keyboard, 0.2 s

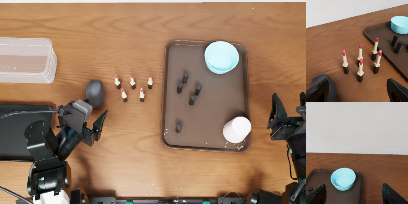R 310 592 220, -3 17 99, 100 0 3, 58. L -156 725 239, 48 32 81, 86 -1 -51, 60. Camera 908, 0 94 34, 100 0 0

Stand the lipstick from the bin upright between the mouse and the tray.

-
